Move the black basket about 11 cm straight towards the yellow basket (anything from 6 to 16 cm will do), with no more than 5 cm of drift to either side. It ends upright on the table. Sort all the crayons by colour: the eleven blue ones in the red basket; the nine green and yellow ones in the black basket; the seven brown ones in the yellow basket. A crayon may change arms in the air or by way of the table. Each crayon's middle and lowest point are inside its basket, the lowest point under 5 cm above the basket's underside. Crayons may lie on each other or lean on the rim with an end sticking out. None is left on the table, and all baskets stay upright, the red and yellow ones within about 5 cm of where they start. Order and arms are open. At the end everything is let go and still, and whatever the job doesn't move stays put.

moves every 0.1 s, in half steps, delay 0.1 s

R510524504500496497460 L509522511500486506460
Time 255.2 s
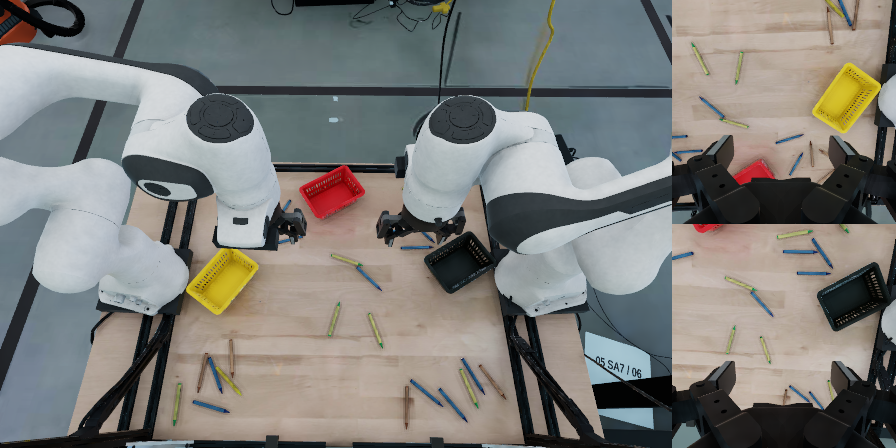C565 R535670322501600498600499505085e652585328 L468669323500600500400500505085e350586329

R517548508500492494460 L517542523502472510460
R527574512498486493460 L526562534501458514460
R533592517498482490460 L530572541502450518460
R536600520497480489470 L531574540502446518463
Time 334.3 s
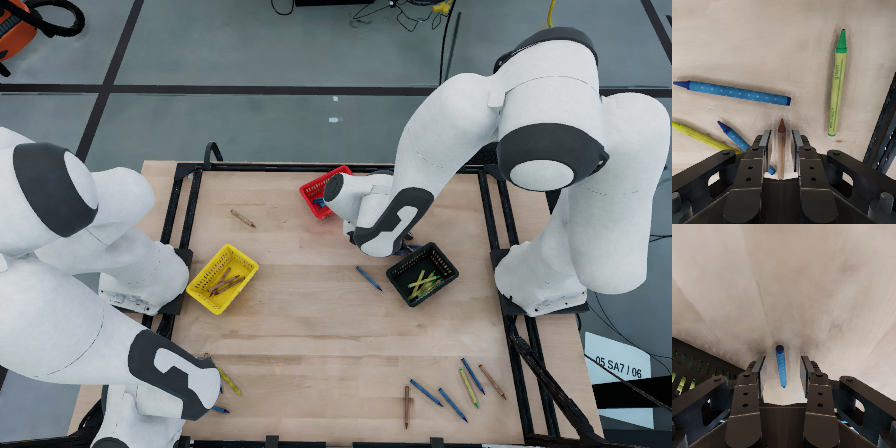C565 R548749354561579494510500600031e565596337 L417749266503593537400500507019e408588295

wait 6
R497498500500500500469 L500498503501500501481
R499498501500500500469 L500498503501500501481
R500498500500500500472 L500498503501500501484
R500498500501500499482 L500500503501500501492
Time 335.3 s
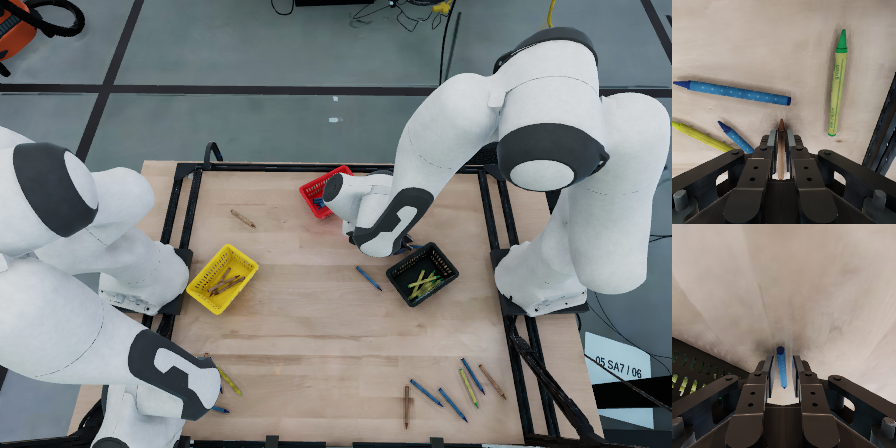C565 R548749354561579494510500600008e565596337 L417749266503593537400500507007e408588296

R500498500501500499492 L499486499501500501493
R500498500501500499493 L498472493501500501493
R493488505501500499493 L501448499500504506493
R485476511501500499493 L505428507498508511493
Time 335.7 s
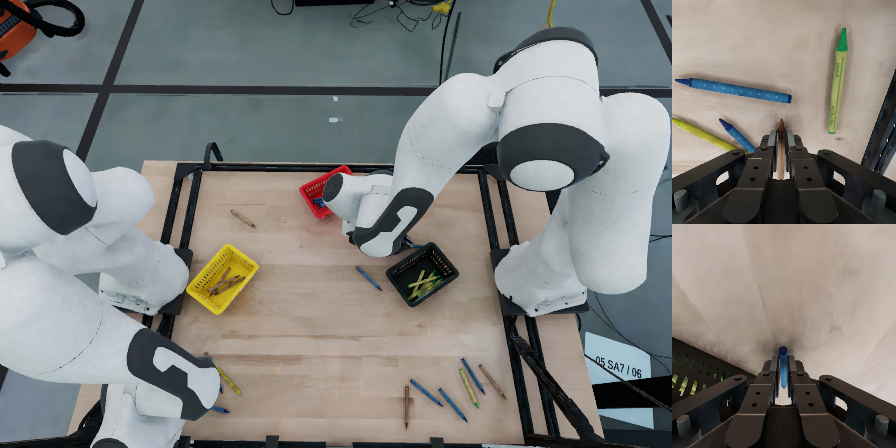C565 R547749355561579494510500600007e566596337 L417746265502593538400499508007e405586299

R467458521500500500493 L514420532495512517493
R453442530499498501493 L519420556494514522493
R439436539497494503493 L522426574494518524493
R433436544496490504493 L521430581493518526493
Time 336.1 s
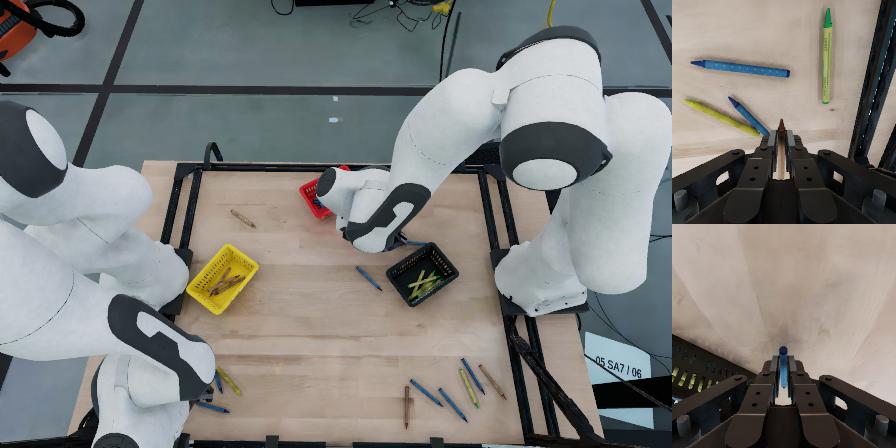C565 R541744357560580494509500600007e566595337 L419737270495593537401489513007e397581307

R430442547493486505493 L519432580490520526493
R428446546493484505493 L520432576488520527493
R428452546493484505493 L522438577487522529493
R428454546493484505493 L522444577486522530493
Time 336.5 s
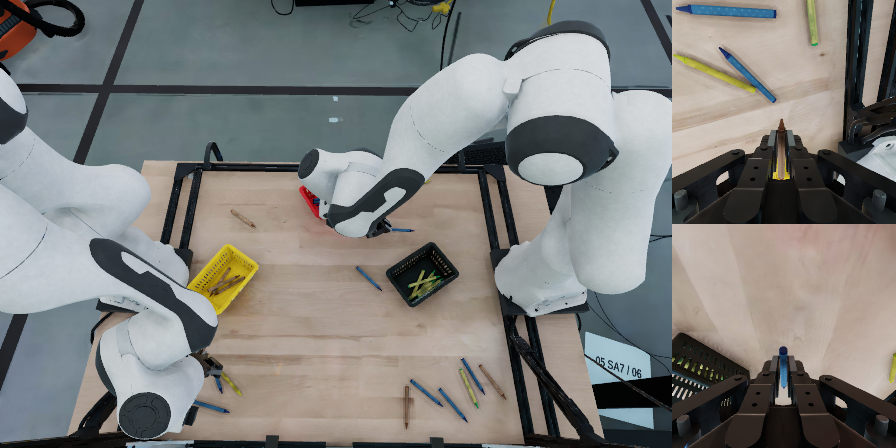C565 R530736363557582496503503600007e568594338 L423729282486592536405476523007e386578318

R427456544493484505493 L522460580483522530493
R427458544493482505493 L521474581482520532493
R424462544493482505493 L519486583480520533493
R421466544493480505493 L521492584480520533493
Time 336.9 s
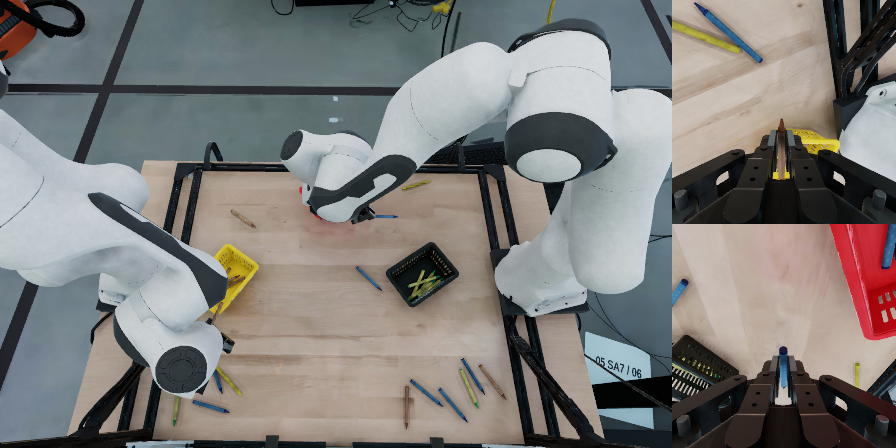C565 R518729370552585498495505600007e568595339 L427724295475591532413464534007e381578325

R418480545493480505493 L523496584482520532493
R416490545494480503493 L526496587483522530493
R414502546494482503493 L528498588484522529493
R411508546493482502493 L528502588484520529493
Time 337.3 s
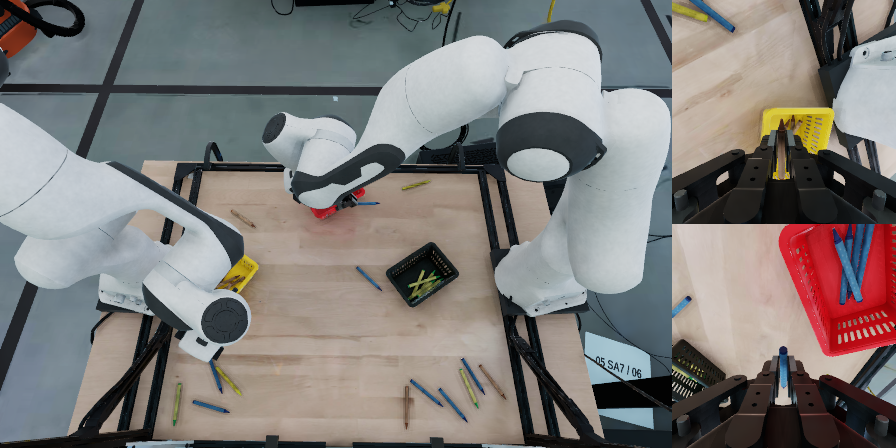C565 R506725376548588501486507599007e565597340 L430724309464589527423455545007e382578328

R410512548493482502493 L515524576486520528493
R409512549494482500493 L501544564486518528493
R416528548496482502493 L484566545487516523493
R423542543496484502493 L477582531489514517493
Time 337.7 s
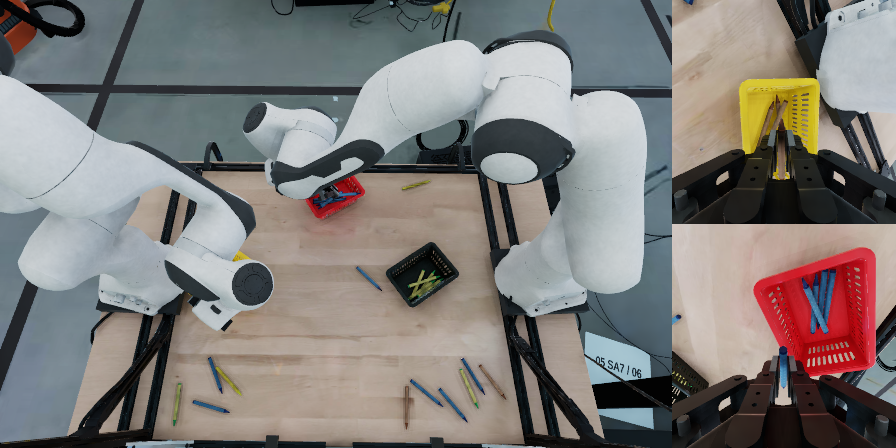C565 R493725383544590503477508597007e559604343 L429728320455586524433449555007e390578327

R453568530496486502493 L477582522492510512493
R481588521496488499493 L478576518496506507493
R498588511497492500493 L489552515497504503514
R503582508499494499493 L500532508497502500512
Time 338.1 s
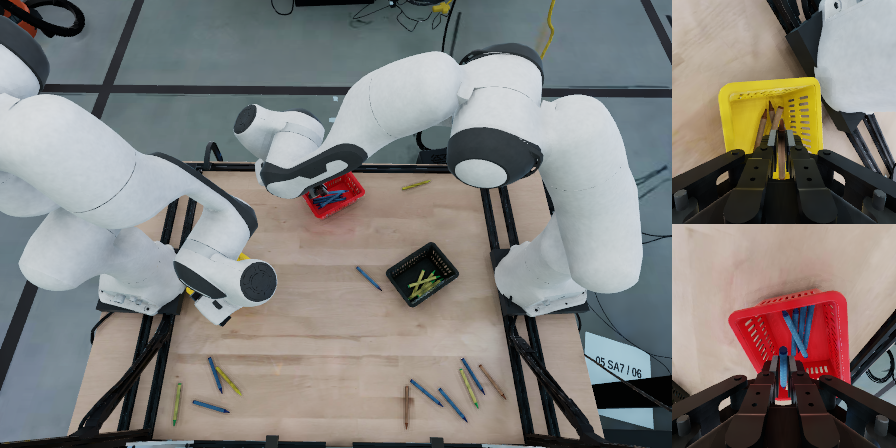C565 R490734386544590503473510596007e554610346 L424736322451584524437447557008e398579325

R500554506500496500514 L513502504497502500512
R497530503499496501509 L523478499
R487494502499496501509 L531450496
R482468502 L536426493
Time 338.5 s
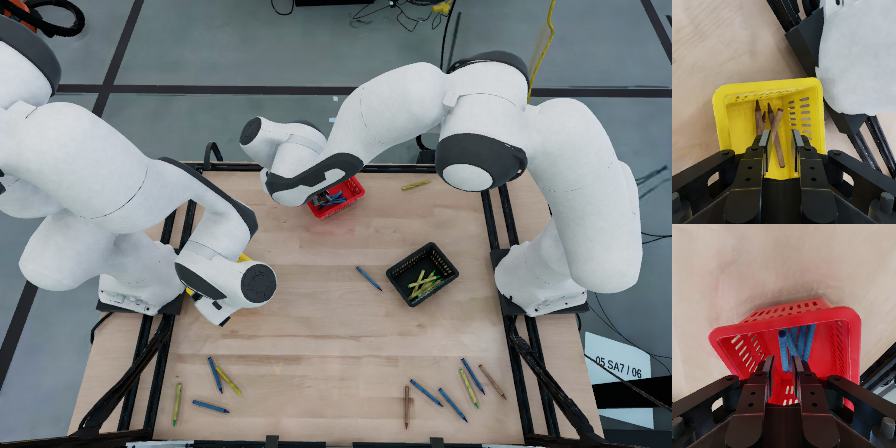C565 R491740386545589503473510596016e552613346 L424736322451584525438446557020e399579324

R480458501 L531436493
R487454499 L524454492
R494458497 L513476495
R498466496 L506488497
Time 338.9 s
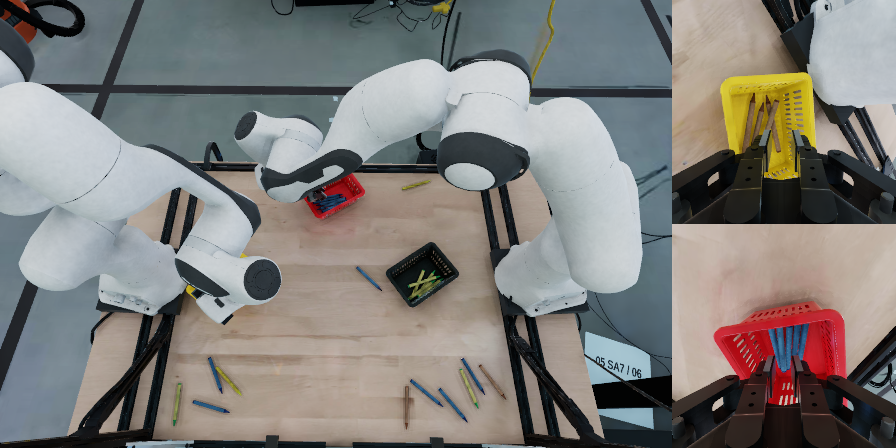C565 R488735387543590504472509596016e553612346 L428728321452584525437447557020e392578327

R501470496 L503494497
R501474496 L503496497
R501474496 L503496497
R500474497 L504496496
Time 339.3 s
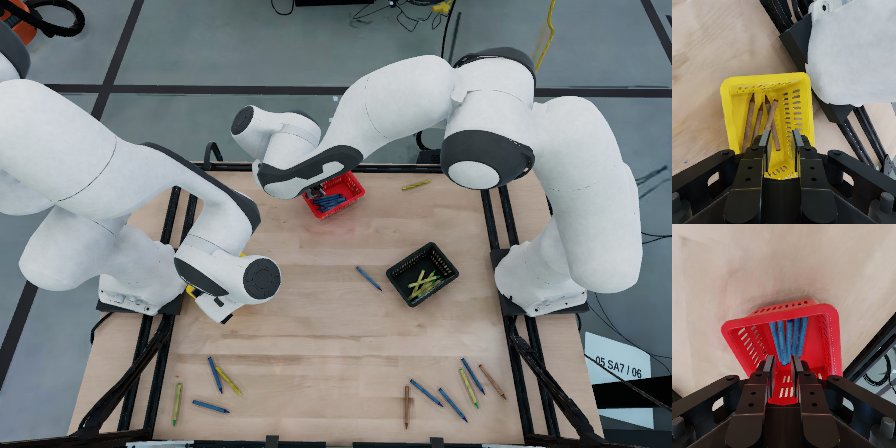C565 R487732387543590504472509596016e554611346 L428728321452584525438447558020e391578327

R503480497 L504498496
R503486497 L504498496
R506490497 L503498494
R506492497 L501500496
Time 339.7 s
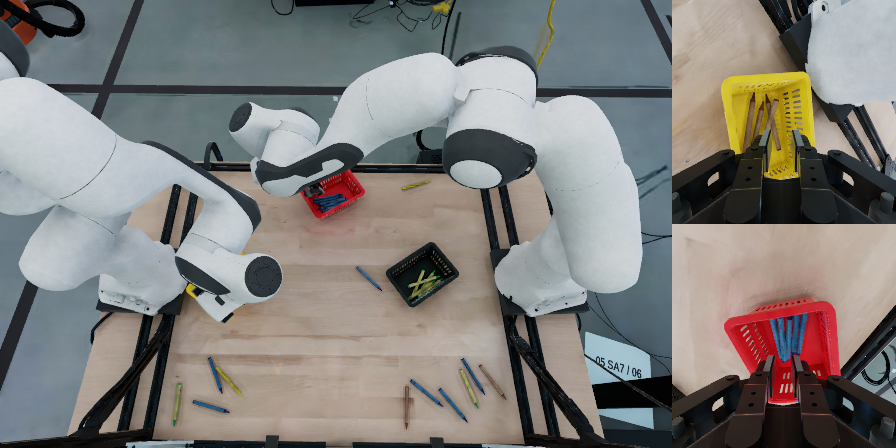C565 R486730387543590504472509596016e554610346 L428728321452584524438448558020e391578327

R506492497
R506492497
R503494497
R501494499
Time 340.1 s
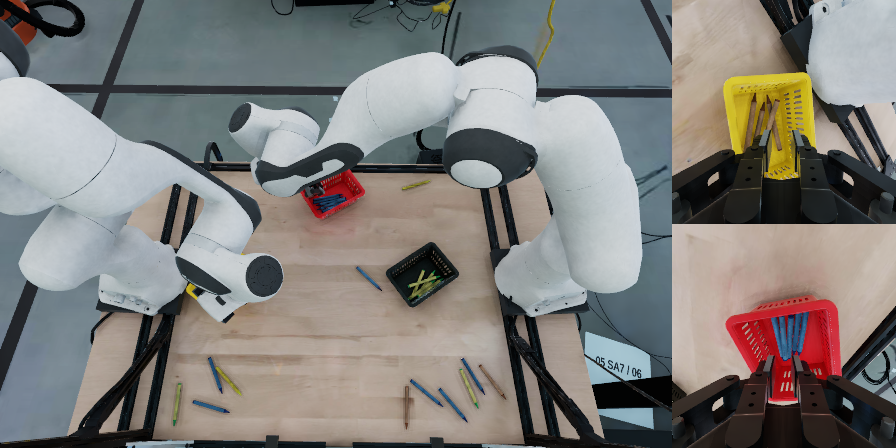C565 R487730386544590504471510595016e554610346 L428728321452584523437448558020e391578327

hold
hold
hold
hold
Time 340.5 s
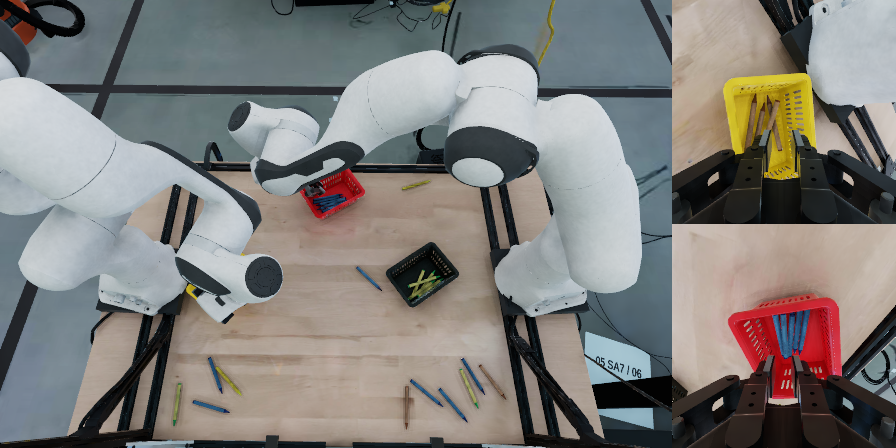C565 R487729387544590504471511595016e555610346 L428728321452584523438448558020e391578327

hold
R513504477506510505511 L496502472494508497508
R528506455509520511511 L493504445486518495508
R542508430513532515508 L494506418478528491506
R554508414515538519500 L494508405474534487500
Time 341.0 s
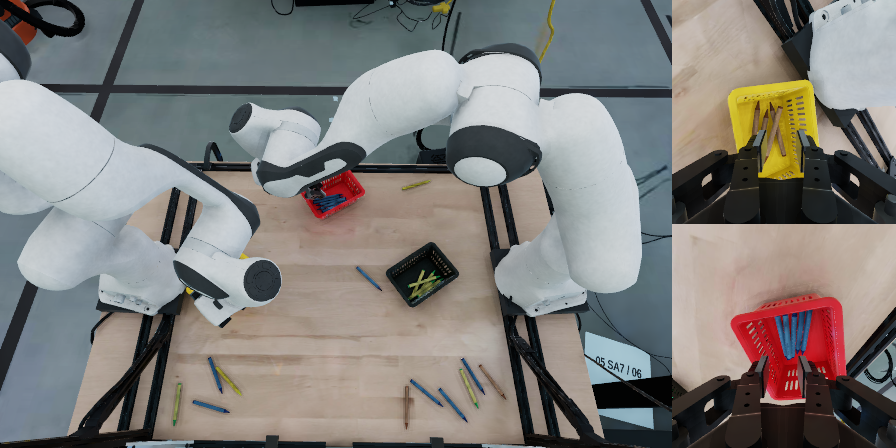C565 R489730382542591504478506597027e557606344 L428728313453586522442452566028e390578327

R561506404517544523500 L494510403472540483500
R564504401515548525500 L493510404471542481500
R568504402514552526500 L490512407471544481500
R568506405513554528500 L490514407469546480500
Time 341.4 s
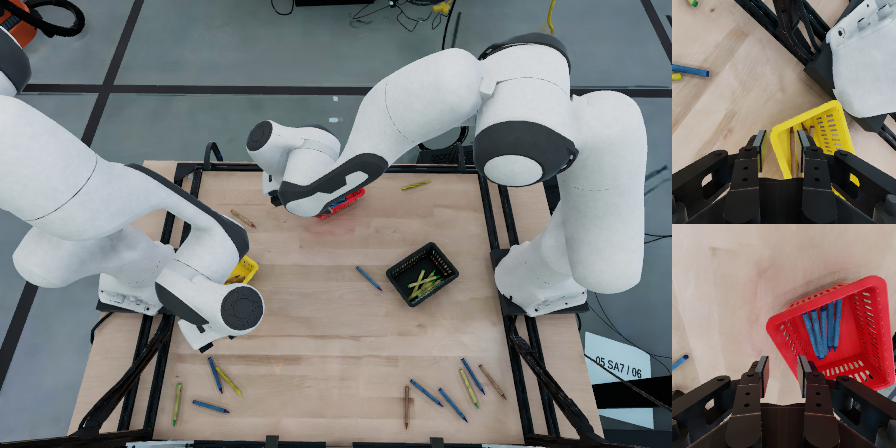C565 R494731371535593504495498600027e562599340 L427729300461590519453463580028e389578326

R568510411513556528500 L490520410471548479500
R568512413511558529500 L492524411471548479500
R566514416510558528500 L492528414474548479500
R564516418508558527500 L492530414475550480500
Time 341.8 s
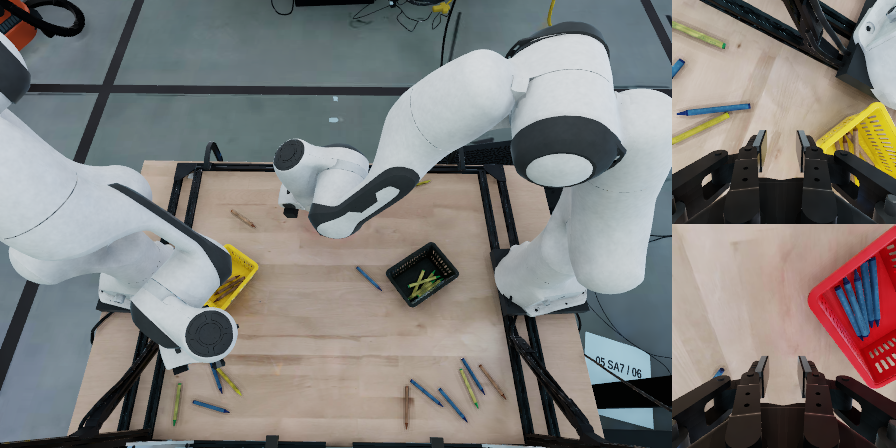C565 R501734359525597503519492598027e570593336 L426731285473595513471479593028e388578324

R564516418507560525500 L492534414478550480500
R563516419505560527500 L492536411481550480500
R563516419505560527500 L493538410481548480500
R563516422504558525500 L493538407482548481500
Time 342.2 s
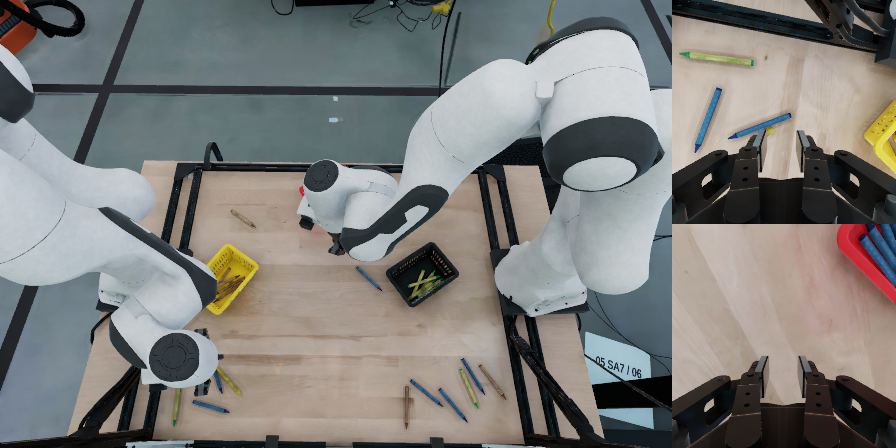C565 R508737347515599502544492590027e575589332 L425734272485599508494491599028e390578319

R563516422502556524500 L496538404485546481500
R561516428501552523500 L497538405486544482500
R547510448499542518500 L500534426491534486500
R537516463499534516500 L500542441494526489500
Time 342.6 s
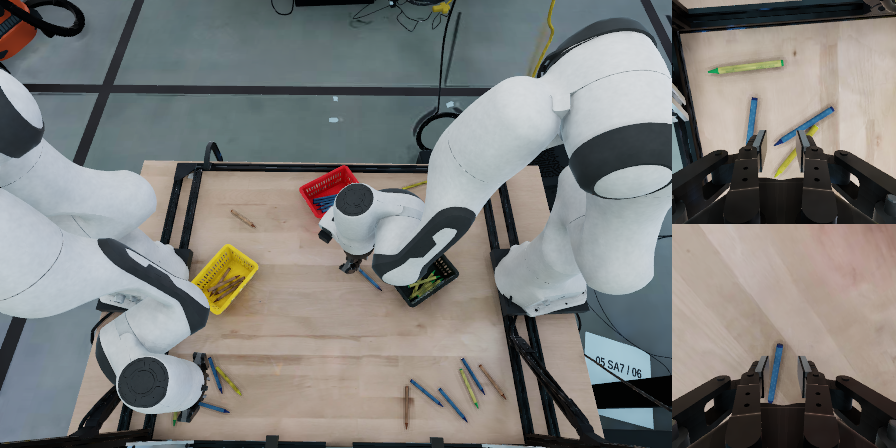C565 R515741336506600501562495578027e578587328 L424737260495600503515498599028e394580311

R527522476499528513500 L499546453494518492500
R522526482500526511500 L497548459494516492500
R516532488500520508500 L497550470496510496500
R511534494500516506500 L498546479497504497500
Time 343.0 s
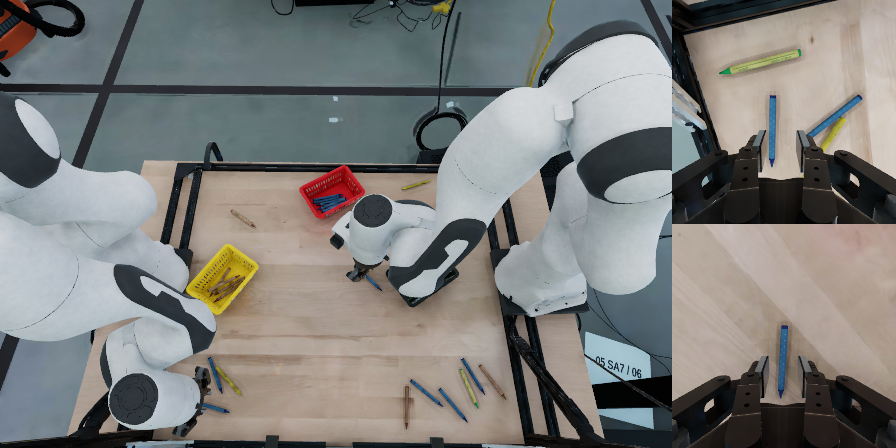C565 R518744332502600500569498573027e578587327 L424743255499600502524499597028e400583303

R506534497499512504500 L498542485
R503530503499512504500 L498534487
R502528504500510506500 L498530487
R499526507502510504500 L497528489
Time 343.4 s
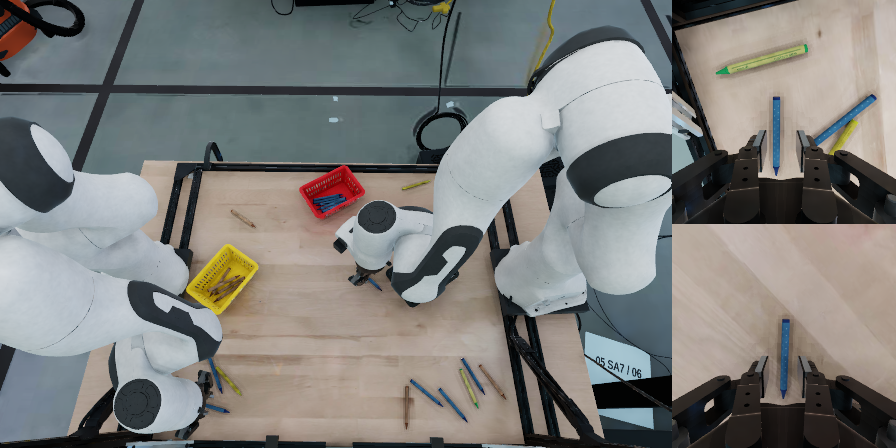C565 R519747331502600500570499572027e575588327 L424747254499600502524498597028e403585298

R499524510502510504500 L498524490
R499524507500510503500 L497524492
R496524507500510503500 L497524492
R496520507500510503500 L495520490
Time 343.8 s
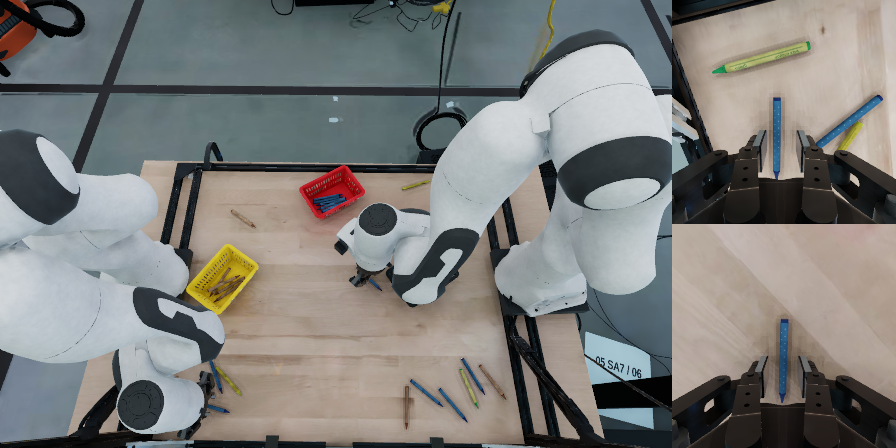C565 R520749331502600500570499572027e574589327 L425748254499600502524498597028e404586296

R495516509500510506500 L495516490
R492514509500510506500 L495512490
R493512510500510506500 L495510490
R495510509500508503500 L497508492
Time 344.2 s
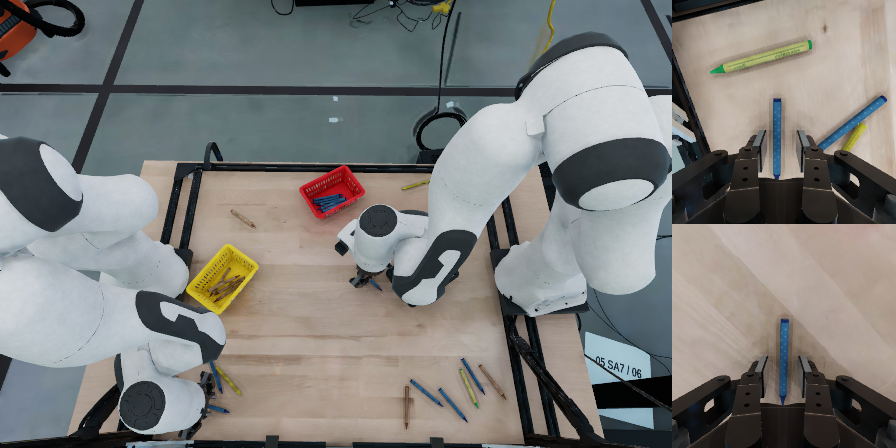C565 R520750331501600500570499571027e572590327 L424750254500600502524499597028e405587294

R495510509500508503500 L497508494
R496508507500506503500 L497506497
R496506507 L499504499
R497504503
